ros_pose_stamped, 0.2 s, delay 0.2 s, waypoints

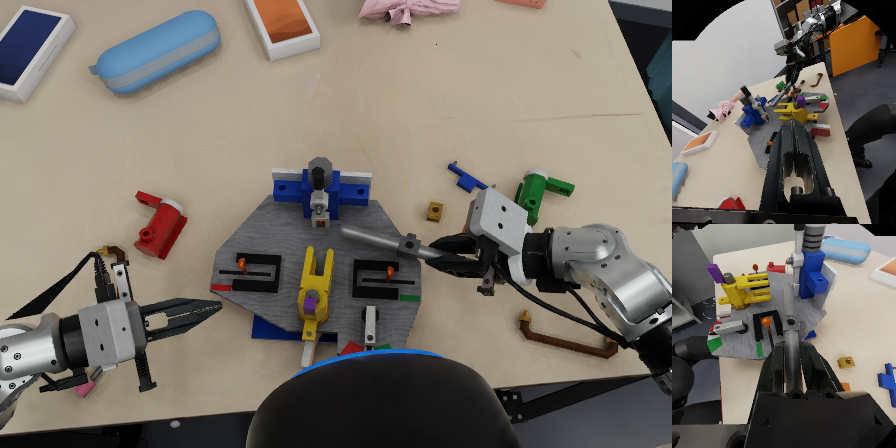R 289 -123 110, 34 80 -50, 91 -41 -2, 16. L 230 124 175, 22 -96 -19, -91 -13 -38, 0. Camera 37 23 696, 46 -5 -89, -11 -99 0
right_pose: {position: {x: 0.2893, y: -0.1232, z: 0.1099}, orientation: {x: -0.730, y: -0.468, z: -0.413, w: 0.281}}
right_gripper: {position: 0.0158}
left_pose: {position: {x: 0.2301, y: 0.1244, z: 0.1753}, orientation: {x: 0.497, y: -0.591, z: 0.566, w: 0.289}}
left_gripper: {position: 0.0000}

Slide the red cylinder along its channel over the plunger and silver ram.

right_pose: {position: {x: 0.3117, y: -0.0700, z: 0.1120}, orientation: {x: -0.684, y: -0.529, z: -0.400, w: 0.304}}
right_gripper: {position: 0.0000}
left_pose: {position: {x: 0.2303, y: 0.1254, z: 0.1751}, orientation: {x: 0.499, y: -0.590, z: 0.565, w: 0.287}}
